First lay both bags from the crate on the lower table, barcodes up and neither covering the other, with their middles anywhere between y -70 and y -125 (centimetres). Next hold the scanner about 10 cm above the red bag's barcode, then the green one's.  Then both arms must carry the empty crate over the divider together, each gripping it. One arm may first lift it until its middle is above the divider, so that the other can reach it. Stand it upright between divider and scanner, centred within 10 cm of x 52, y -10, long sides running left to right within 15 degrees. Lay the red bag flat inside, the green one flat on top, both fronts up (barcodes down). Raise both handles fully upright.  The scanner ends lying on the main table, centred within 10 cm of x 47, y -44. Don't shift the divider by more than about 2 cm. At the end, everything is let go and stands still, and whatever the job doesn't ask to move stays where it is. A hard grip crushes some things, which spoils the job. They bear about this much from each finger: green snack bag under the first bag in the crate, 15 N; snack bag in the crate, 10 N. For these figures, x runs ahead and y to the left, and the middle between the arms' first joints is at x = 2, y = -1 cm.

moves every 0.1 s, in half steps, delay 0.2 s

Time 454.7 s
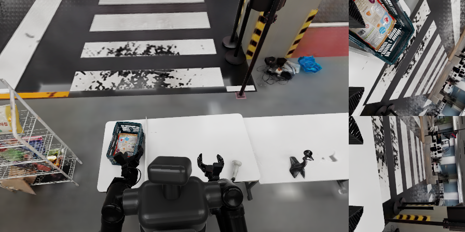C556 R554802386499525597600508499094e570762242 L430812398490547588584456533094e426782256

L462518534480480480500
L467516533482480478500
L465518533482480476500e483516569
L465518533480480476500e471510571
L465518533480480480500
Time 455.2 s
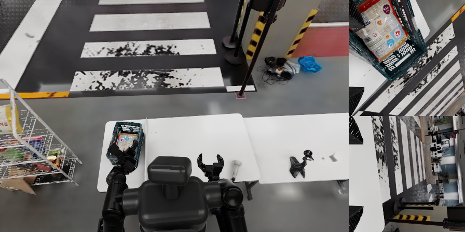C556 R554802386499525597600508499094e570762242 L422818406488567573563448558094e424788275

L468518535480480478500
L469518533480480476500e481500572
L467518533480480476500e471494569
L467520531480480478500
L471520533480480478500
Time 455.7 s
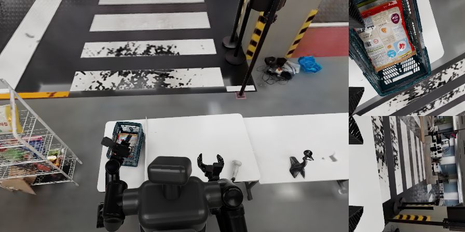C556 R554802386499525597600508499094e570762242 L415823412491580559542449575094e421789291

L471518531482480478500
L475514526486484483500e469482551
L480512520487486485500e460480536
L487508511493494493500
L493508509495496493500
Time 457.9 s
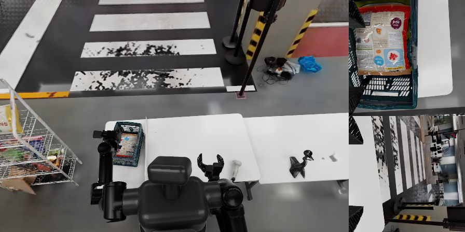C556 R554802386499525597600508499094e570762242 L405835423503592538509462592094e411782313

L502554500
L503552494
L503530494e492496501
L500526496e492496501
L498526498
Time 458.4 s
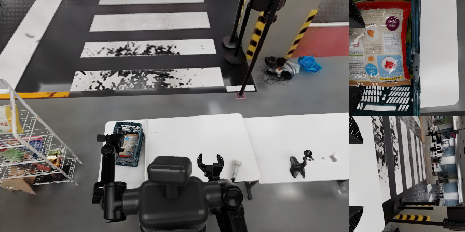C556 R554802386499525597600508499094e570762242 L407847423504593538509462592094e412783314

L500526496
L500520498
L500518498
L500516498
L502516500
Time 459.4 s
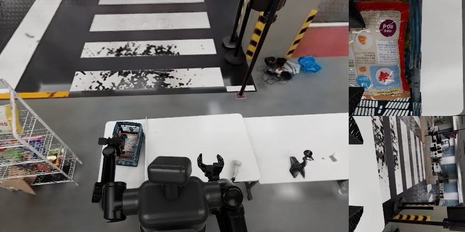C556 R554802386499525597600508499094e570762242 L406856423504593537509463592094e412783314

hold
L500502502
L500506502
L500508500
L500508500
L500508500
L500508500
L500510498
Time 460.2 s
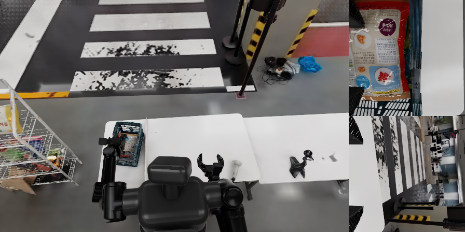C556 R554802386499525597600508499094e570762242 L406857423504593538509462592094e412783314

L500500500
L500500500
hold
hold
hold
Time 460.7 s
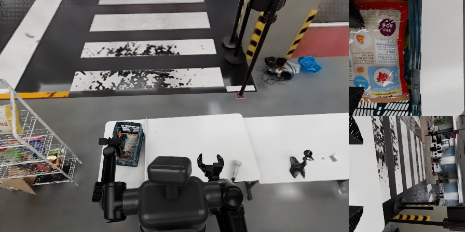C556 R554802386499525597600508499094e570762242 L406857423504593537509462592094e412782317

hold
L502502520
L506502543
L507498555
L507498555
L503500549
L506500543
L502496516
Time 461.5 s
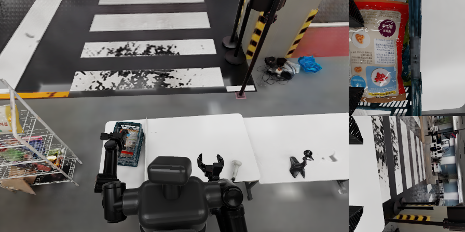C556 R554802386499525597600508499094e570762242 L407857435504593538509462592095e414778326

L500492498
L491496473502500500500
L482500456
L475510443504498498500
L479510444506500499500
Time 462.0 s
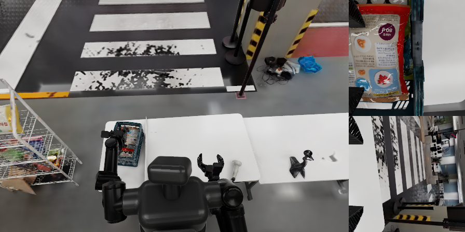C556 R554802386499525597600508499094e570762242 L406856433504592538510462592095e414778325

L482522460514500499500
L492532481522500498500
L497540488524500496500
L496538496524500496500
L494526501520498498500
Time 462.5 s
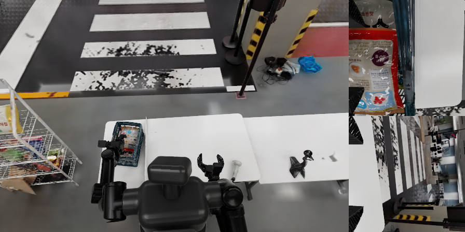C556 R554802386499525597600508499094e570762242 L404861427506585553509447584095e411783312

L495514508516498500500
L499502514514500499500
L499500512514500499500
L501494510512500499500
L501492506508500499500
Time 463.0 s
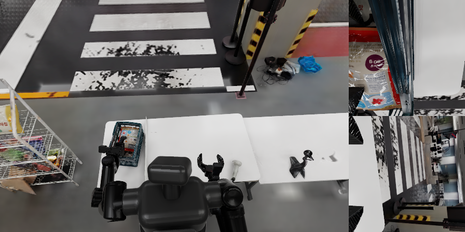C556 R554802386499525597600508499094e570762242 L404864430507574567508433574095e412784308

L502480504506500499500
L500472502506500499500
L498464502508500499500
L496458500508498499500
L498454504508498499500
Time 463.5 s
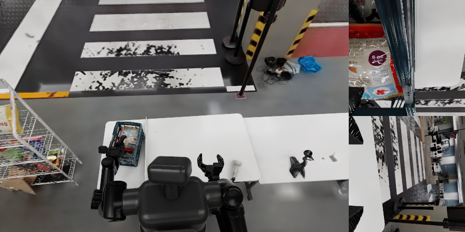C556 R554802386499525597600508499094e570762242 L404859431508570571508429570095e411785305

L497452508506500501500
L497452514504500500500
L496450520504500500500
L498452524506498501500
L497450528506498499500
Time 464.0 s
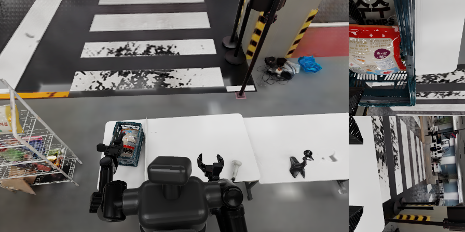C556 R554802386499525597600508499094e570762242 L405849433508567573507426567095e411785302

L498470516
L497484508
L498496502
L498496502
hold
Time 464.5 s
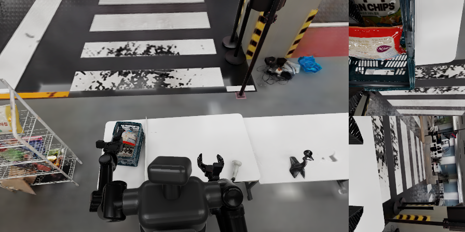C556 R554802386499525597600508499094e570762242 L404843436508565575506424565095e411785304

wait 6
L505514511498500502500
L512526523496500502500
L519534528494500501500
L519534528494500501500
L516532526494500499500
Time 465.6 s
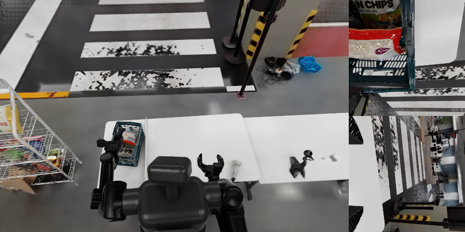C556 R554802386499525597600508499094e570762242 L406846440507567574507426567095e412784308

L514528521494500499500
L510522517
L509520507494500501465
L506520497490500501465
L506514497492500501470
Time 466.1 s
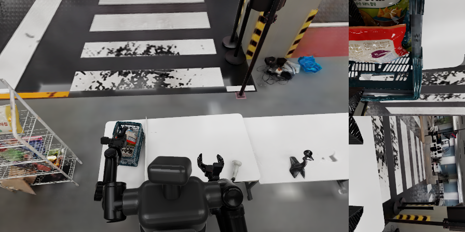C556 R554802386499525597600508499094e570762242 L408852444507571570507429570090e414783316

L503508494494500501486
L501510488494500501500
L501510486494500501500
L500510484492500501500
L501506490
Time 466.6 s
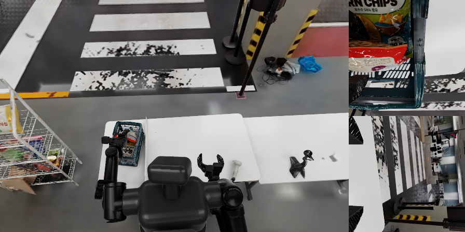C556 R554802386499525597600508499094e570762242 L409855442506576565508435575060e415782318

L500504496
L500504496
L500504496
L500504498
L502504498
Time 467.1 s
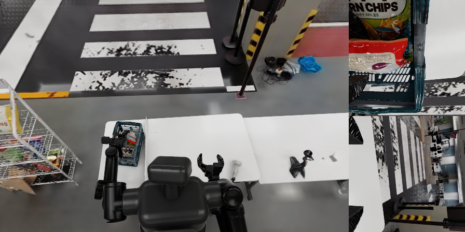C556 R554802386499525597600508499094e570762242 L409855441506577564508436576060e415782318

L502504498
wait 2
L500502498500500500495
L500502498500500500495
L500500500500500500494
L500498502500500500494
L500500502500500500494
L500498502500500500494
L500498500502500500494
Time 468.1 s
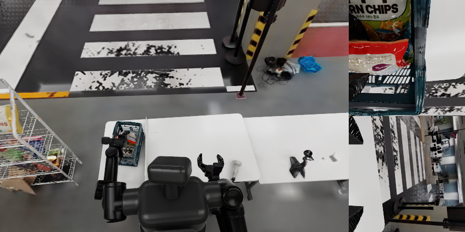C556 R554802386499525597600508499094e570762242 L409855441506577564508436576053e415783317

L502498500502500500494
L500498500500500500494
L500498502500500500495
L500500502500500500507
hold
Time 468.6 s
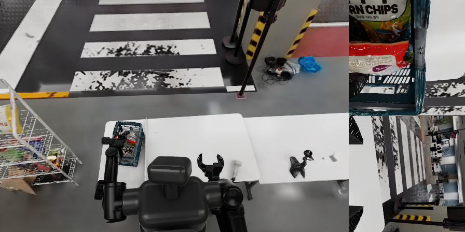C556 R554802386499525597600508499094e570762242 L409855441506577564508436576049e415783317

hold
hold
hold
R494500501502492500484 L499474490
R490500503502484500484 L498448478
R492502503502482498486e578494522 L494434475
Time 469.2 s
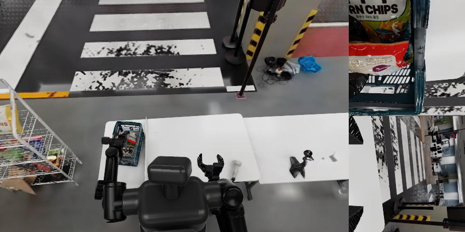C556 R553802386497525597600509501092e572761242 L409854440506577563508436577049e414783315

R489500505502482498493e592492527 L494434475504500500500
R485502505502478498500 L494426477512500499500
R487500505504480498500 L492418477518500498500
R491500505504482498500 L492410479526500497500
R489502505502480498500e544496522 L494402483535500495500
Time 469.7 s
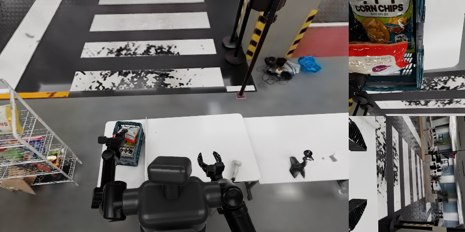C556 R550802387480523595598508519078e586760247 L409835435507572569508430571049e412785304

R491500505502480498500e544496524 L502412478534504499500
R489500505502480498500 L507422473530508503500
R491500505504482500500 L523446466525518509500
R491500507504482500500 L534464461523526514500
R491502507502482498500 L545484454518532518500
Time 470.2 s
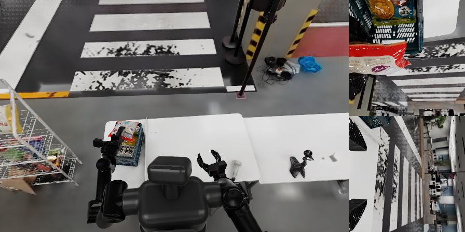C556 R546802387463520591593507536078e594759252 L411813431513548587512413547049e408784289

R489498507504482498500 L549490453516536522500
R489498507504482498500 L551494453514536523500
R491500505502480498500 L551494453516536524500
R491498507502480498500 L553494453516538522500
R491500507504482498500 L553494453516538522500
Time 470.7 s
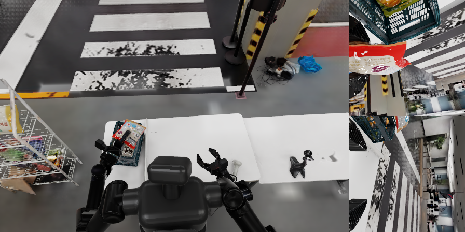C556 R543802388448519583585506552078e600760258 L425809420533538587540411523049e400779280

R489500507504482500500 L554494457518536522500
R489500505502482500500 L558496460518536520500
R489500505502482500500 L560496464520536520500
R491500507504480500500 L559496470522534518500
R491500507504480498500 L561498474523534516500
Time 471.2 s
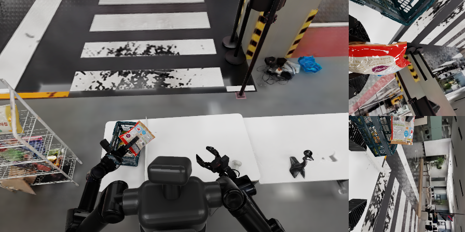C556 R539802389433517572574504567078e606761266 L440807409556530577560421487049e392772278

R489500507504482498500 L560498478525534514500
R487498507504482500500 L560496486527534513500
R487500505502482500500 L557500488527532513500
R487500507502480500500 L559500492529532511500
R487500507502480500500 L561500492531532509500
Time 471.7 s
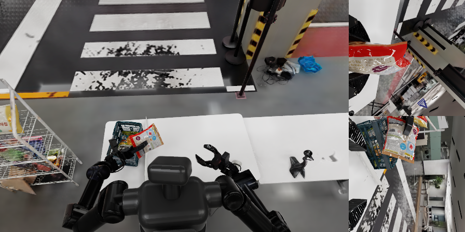C556 R536802390423515561562502578078e609763273 L454806404573522565561435454049e391771282

R489500507504482498500 L559502494529532509500
R489500505504482498500 L559502494529532509500
R489500505504482500500 L559500496531532511500
R487498507502480500500 L561500494531532509500
R487500507502480500500 L561498496531532509500e529522549
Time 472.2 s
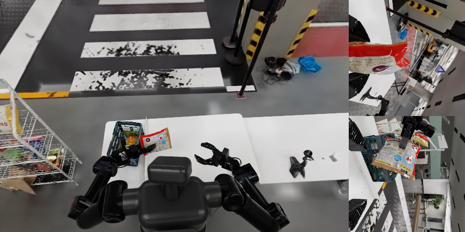C556 R533802390412514545546500589078e611765283 L472806401589514543544461419049e394775293

R489500509504482498500 L559502496529532509500
R489500507504482500500 L559498498529532509500
R487498507504482500500 L557500498531532509500
R487500507502482500500 L559498498531532509500
R487498507502480498500 L559500498529532511500
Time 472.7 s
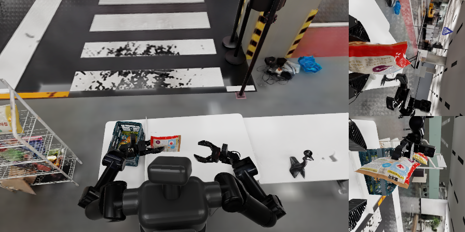C556 R530802391406513531531497595078e611768292 L485806399597513520521487403049e400778304

R493498507502490498500 L534498499518518506500
R499498506 L510498503506504501500
L498504502
hold
hold
